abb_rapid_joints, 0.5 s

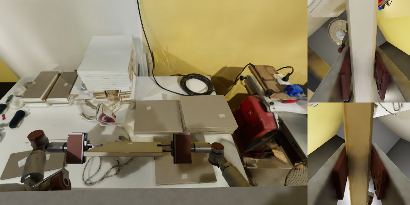R joints 109 -87 -103 -47 102 81 31, 367 -23 194, 2 100 -1, -83 1 -56, 19. L joints -103 -90 60 -62 -74 118 -38, 374 291 196, -3 -100 0, 83 -2 56, 19. Torso joints 359. Base. Head 0 50. Camera 58 3 925, 65 0 -76, -2 -100 -1
T_ROB_R: MoveAbsJ [108.9,-86.5,-103.5,-47.2,101.8,81.3,31.0], vmax, fine, tool0;
T_ROB_R: g_MoveTo 19.0;
T_ROB_L: MoveAbsJ [-103.4,-90.1,59.8,-62.1,-74.0,117.8,-37.6], vmax, fine, tool0;
T_ROB_L: g_MoveTo 18.8;
Set_torso [358.9];
Set_base [0.0,0.0,0.0];
Set_head [0.0,50.0];

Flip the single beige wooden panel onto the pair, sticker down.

T_ROB_R: MoveAbsJ [108.5,-81.2,-98.2,-49.0,101.6,89.1,63.2], vmax, fine, tool0;
T_ROB_R: g_MoveTo 12.8;
T_ROB_L: MoveAbsJ [-101.4,-100.3,58.7,-71.6,-68.2,116.2,-71.5], vmax, fine, tool0;
T_ROB_L: g_MoveTo 12.4;
Set_base [-0.2,-0.2,0.0];
Set_head [0.0,49.8];
